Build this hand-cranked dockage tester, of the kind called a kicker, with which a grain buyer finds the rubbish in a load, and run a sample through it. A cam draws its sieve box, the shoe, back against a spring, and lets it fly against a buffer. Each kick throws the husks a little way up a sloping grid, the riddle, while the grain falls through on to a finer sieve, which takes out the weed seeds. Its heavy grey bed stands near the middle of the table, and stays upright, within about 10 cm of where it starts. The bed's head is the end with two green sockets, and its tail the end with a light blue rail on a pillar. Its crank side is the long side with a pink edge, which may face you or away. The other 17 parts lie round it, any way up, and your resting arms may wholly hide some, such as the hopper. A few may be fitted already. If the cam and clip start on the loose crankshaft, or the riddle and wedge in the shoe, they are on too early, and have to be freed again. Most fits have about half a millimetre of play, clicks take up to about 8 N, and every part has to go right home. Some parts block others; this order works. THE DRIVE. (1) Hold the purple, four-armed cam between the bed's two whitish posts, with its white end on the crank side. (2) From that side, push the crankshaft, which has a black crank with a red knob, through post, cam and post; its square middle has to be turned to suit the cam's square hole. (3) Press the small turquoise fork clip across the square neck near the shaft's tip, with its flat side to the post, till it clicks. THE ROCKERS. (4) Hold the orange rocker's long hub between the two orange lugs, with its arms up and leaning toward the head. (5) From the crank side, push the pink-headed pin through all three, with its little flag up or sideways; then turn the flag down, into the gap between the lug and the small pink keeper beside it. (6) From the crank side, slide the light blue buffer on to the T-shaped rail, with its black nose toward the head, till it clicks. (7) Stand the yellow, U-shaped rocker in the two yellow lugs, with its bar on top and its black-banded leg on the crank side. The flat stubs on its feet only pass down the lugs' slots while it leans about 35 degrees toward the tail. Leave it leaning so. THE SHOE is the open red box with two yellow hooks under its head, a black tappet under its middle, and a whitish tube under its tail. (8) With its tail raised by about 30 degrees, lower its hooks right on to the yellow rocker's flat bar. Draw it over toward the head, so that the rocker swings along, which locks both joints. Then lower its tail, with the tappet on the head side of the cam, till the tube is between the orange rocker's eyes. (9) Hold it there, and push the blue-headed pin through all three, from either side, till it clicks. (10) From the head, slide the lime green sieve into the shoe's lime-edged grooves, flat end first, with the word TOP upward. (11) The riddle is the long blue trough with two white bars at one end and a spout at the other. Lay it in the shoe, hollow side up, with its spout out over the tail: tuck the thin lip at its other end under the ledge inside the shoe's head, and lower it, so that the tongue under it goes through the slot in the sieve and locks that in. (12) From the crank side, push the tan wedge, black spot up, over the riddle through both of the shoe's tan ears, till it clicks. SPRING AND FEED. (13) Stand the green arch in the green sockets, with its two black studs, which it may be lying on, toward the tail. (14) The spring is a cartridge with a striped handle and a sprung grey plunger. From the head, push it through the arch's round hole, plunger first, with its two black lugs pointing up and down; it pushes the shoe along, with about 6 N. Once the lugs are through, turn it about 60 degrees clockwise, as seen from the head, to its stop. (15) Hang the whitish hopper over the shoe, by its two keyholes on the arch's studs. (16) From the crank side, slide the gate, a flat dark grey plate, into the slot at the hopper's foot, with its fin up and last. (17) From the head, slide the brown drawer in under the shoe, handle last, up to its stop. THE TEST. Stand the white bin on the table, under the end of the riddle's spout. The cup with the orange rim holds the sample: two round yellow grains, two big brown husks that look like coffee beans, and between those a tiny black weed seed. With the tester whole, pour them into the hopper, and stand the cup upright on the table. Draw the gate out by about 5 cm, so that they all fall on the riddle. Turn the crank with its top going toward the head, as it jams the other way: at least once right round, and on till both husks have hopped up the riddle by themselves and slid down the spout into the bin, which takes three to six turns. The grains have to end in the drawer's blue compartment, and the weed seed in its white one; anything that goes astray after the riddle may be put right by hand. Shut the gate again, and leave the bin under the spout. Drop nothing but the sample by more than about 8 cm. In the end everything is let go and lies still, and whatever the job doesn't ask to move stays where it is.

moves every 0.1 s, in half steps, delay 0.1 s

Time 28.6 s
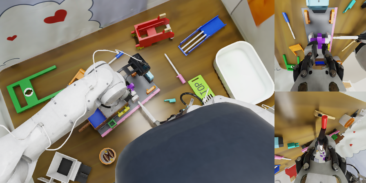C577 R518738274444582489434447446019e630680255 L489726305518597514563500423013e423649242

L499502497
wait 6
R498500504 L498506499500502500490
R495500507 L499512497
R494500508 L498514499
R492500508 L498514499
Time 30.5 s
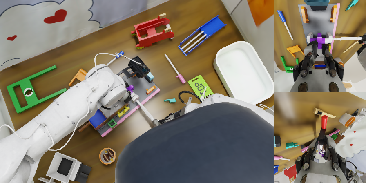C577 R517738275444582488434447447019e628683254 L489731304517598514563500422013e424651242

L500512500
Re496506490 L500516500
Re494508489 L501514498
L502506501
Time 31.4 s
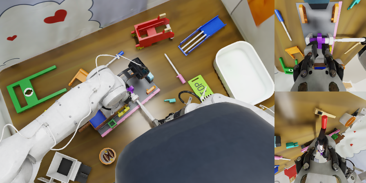C577 R517738275444582489434447447019e628684253 L489734304517598514563500422013e425652242

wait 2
R496500505
R494500510499500497490 L500500500503500499490
R494498508
R492498510
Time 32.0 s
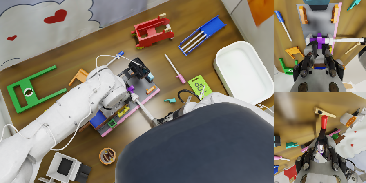C577 R517738276445582488433448447019e626685253 L489734305518597515563500422013e425652242

R492500510
R492500510
R492500510
R492500510
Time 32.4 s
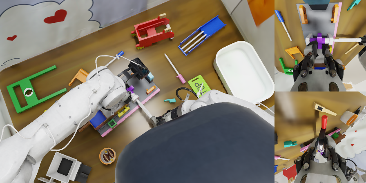C577 R515738278445582488433448447019e625686255 L489734305518597515563500422013e425652242

R492500510
R492500510
R492500510
R492500510
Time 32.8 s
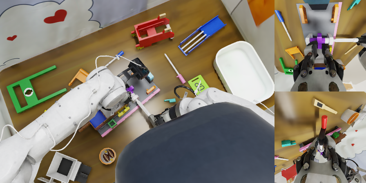C577 R514738280445582488434448447019e623687256 L489734304518597515563500422013e424652241

R492500510
R491500511
R492500510
R492500510
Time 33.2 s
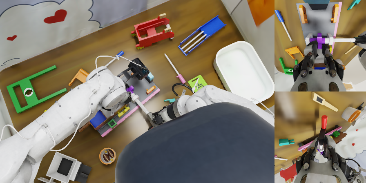C577 R512738281445582488434448447019e621688257 L489734304518597515563500422013e424652241

R492500510
R494500510
R492500508
R492500510
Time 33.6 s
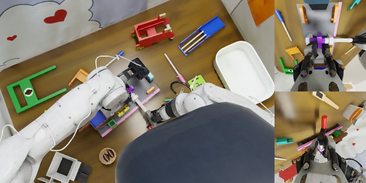C577 R511738283445582488433448447019e619689258 L489734304518597515563500422013e424652241

R492500510
R492500508
R493500506
R494500508
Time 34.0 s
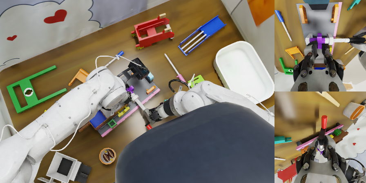C577 R509738285445582488433448447019e618690259 L489734304518597515563500422013e424652241

R492500508
R492500510
R496498505
R498498504
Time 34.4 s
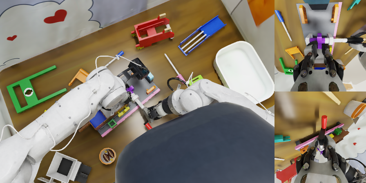C577 R508738286445582488433448447019e616690260 L489734304518597515563500422013e424652241

R499500502
hold
R495500507 L500500500498500499514
R491500511 L500500500498500499506
R492500508500502500490
R493500506
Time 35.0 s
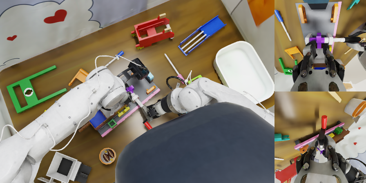C577 R507738287445582488433448447019e615691261 L489734304518597514562500422020e424652241

R492500510
R492500510
R492500510 L500494500
R492500510 L500490500
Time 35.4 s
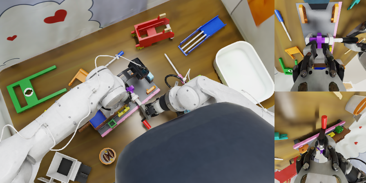C577 R506738289445582488433448448019e614691262 L489734304518597514563500422019e425652242

R492500508 L502490501
R492500508 L500488500
R492500510 L498484499
R492500508 L497486501
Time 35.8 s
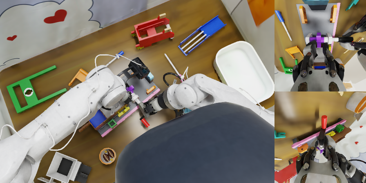C577 R505738290445582488433448448019e612692263 L489733304518597514562499422019e424652242

R494500508 L497486501
R495500507 L498486499
R496500505 L498486499
R495500507 L498486499
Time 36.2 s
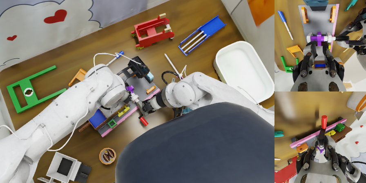C577 R503738292445582488433447448019e611692264 L489730304518597514562499422019e424650242

R494500508e496496516 L498486499
R495500507e496496516 L498486499
R494500508 L498486499
R491500511 L497484501
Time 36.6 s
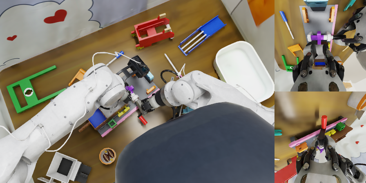C577 R503738293445582488433447448019e610692266 L489728304518597514562499422019e423649241

R500500500 L500500500
R500500500500500500490 L500500500
R502500501
hold
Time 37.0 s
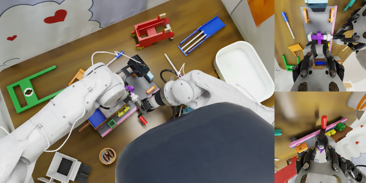C577 R502738293445583487433447447019e610692266 L489727304518597514563499422019e423649241

hold
hold
R496500505
R494500510
R492500510
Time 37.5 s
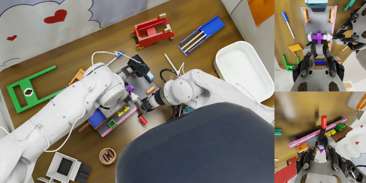C577 R502738293446583486433447447019e609692267 L489726304518597514563500422019e423649241

R500500500500500500490
hold
hold
hold
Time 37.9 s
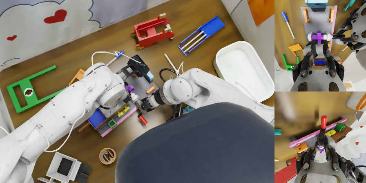C577 R502738293446583486433447447019e609692267 L488726304518597514563500422019e423649241

hold
R502500496
R505500493
R505500493
hold
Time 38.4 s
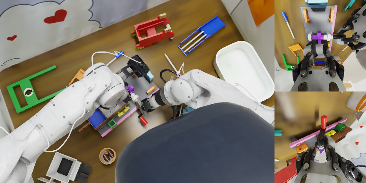C577 R503738292446583486433447447019e610692267 L488726304518597514563500422019e423649241

hold
hold
R497498503499500502490
R494498508
R494500508
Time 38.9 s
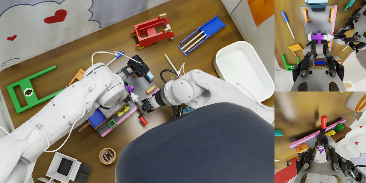C577 R503738292445583486433447448019e610691267 L488726304518597514563500422019e423649241

R495502507501500503490
R496502505
R500500500
hold
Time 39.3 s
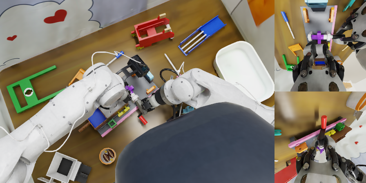C577 R502738293445582485434446447019e609692267 L488726304518597514563500422019e423649241

hold
hold
hold
R503500497
R505498493
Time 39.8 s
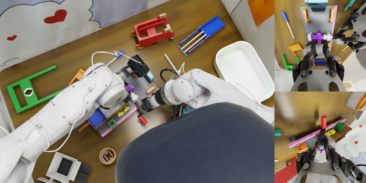C577 R502738293444582486434446447019e610692266 L488726304518597514563500422019e423649241

R504498495
hold
hold
hold
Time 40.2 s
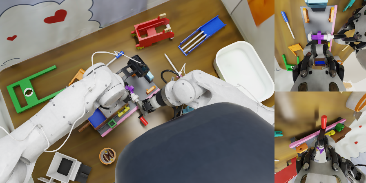C577 R503738292444582486434446447019e610691266 L488726304518597514563500422019e423649241

R498498504
R494498508
R494500510
R492500508
R496500505501500503490
hold
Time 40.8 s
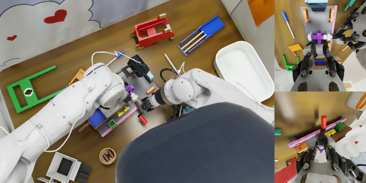C577 R502738293444582486434446447019e610692267 L488726304518597514563500422019e423649241

R499500502500498500490
R501498503
R499498502499498497490
R499496502497500497490
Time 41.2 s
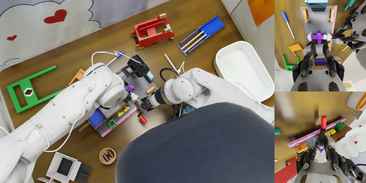C577 R502738293444582486435446447019e609692267 L488726304518597514563500422019e423649241

R497496501
R497496501498502499490
R495498502
R495498502502502501490
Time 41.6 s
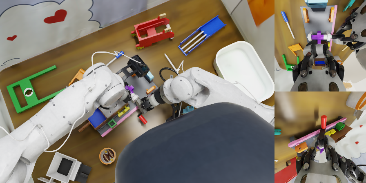C577 R502738293445582485434446448019e609692267 L488726304518597514563500422019e423649241

R495500502
R496500500503502503490
R500500500500500500490
hold
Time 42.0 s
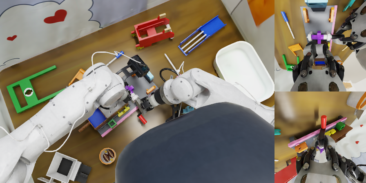C577 R502738293445582486433446448019e609692267 L488726304518597514563500422019e423649241

hold
hold
hold
hold
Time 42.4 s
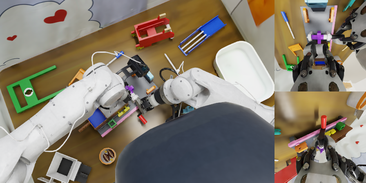C577 R502738293445582486433446448019e609692267 L488726304518597514563500422019e423649241

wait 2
R502502496501502503490
R506502492500502506490
R506502492
R505502493
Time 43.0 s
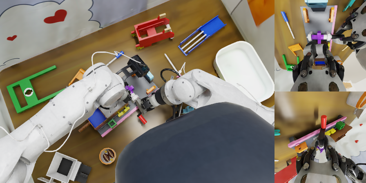C577 R502738294443581487434445448019e610692266 L488726304518597514563500422019e423649241

R502502494
R502502494
R502502494
R502502494
R502502494
R502502494
R501504498500498500490
R497504503502500501490
R497504503
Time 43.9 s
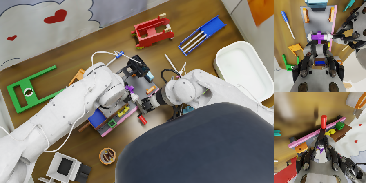C577 R502738293442581487435445448019e610692265 L488726304518597514563500422019e423649241

R500500500
hold
hold
hold
hold
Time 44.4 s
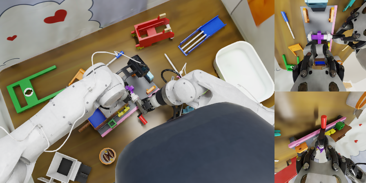C577 R502738293442581487435445448019e611692265 L488726304518597514563500422019e423649241

R503500497
R507500494
R507500494
R502500501
hold
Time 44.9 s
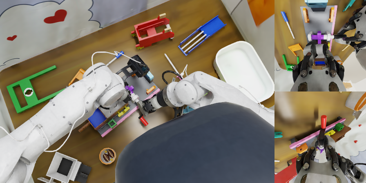C577 R503738292442581487435445448019e612691264 L488726304518597514563500422019e423649241

R498500504
R500500504
R500500504
R498500504
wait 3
R497498507
R495498513498500499490
R495500511
R497502507502500501490
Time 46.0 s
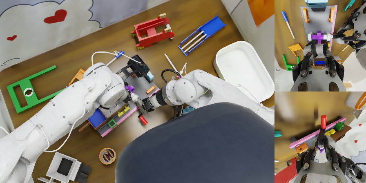C577 R503738293442581486435444449019e611692265 L488726304518597514563500422019e423649241

R500502506
R500500500500500500490
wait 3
R502500496
R506500492
R505500493
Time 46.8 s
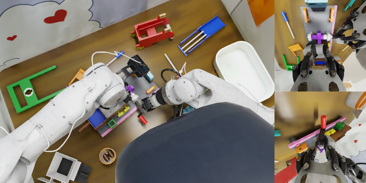C577 R502738293442580486435444448019e610692265 L488726304518597514563500422019e423649241

R502500494
hold
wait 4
R497498501499502502490
R494498504
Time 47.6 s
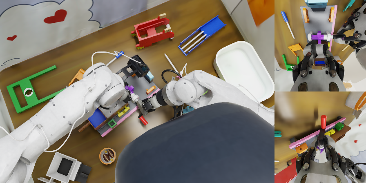C577 R503738292442580486435444449019e611692265 L488726304518597514563500422019e423649241

R494500504
R496502505503500503490
R498502506
R500500500500500500490
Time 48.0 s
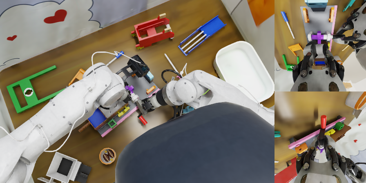C577 R502738293441580486435444449019e611692264 L488726304518597514563500422019e423649241

hold
hold
hold
R503498497
R509496495
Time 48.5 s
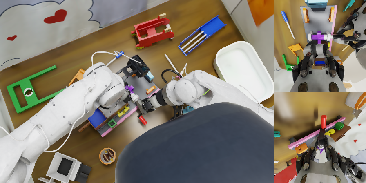C577 R502738293441580486435444449019e611692264 L488726304518597514563500422019e423649241

R508498497
hold
hold
hold
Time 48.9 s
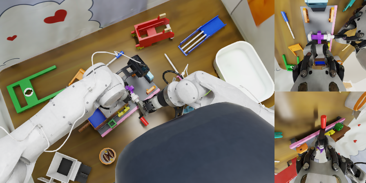C577 R503738292441580486435444449019e612691264 L488726304518597514563500422019e423649241

R498498506
R494498510
R493500512
R494500510503500503490
R496500505e495508487
R498500504e493508486
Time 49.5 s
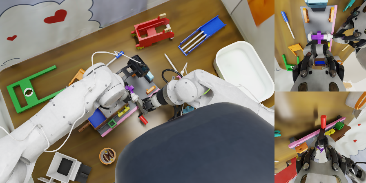C577 R503738293441579486436443448019e611692264 L488726304518597514563500422019e423649241

R500498504500500500490
R500498506
R498496506498498499490
R498496506499500497490
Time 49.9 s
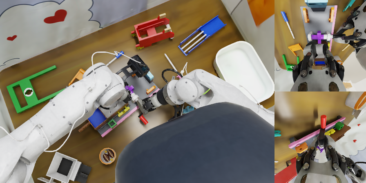C577 R503738293441579485436443448019e610692263 L488726304518597514563500422019e423649241

R498496506
R496496505500502500490
R494496504500504500490
R494496504
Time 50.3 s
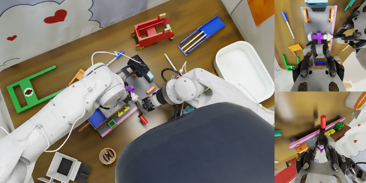C577 R503737293442580485435443449019e610693264 L488726304518597514563500422019e423649241

R494498504504504502490
R494500504
R496500505503502503490
R500500500500500500490
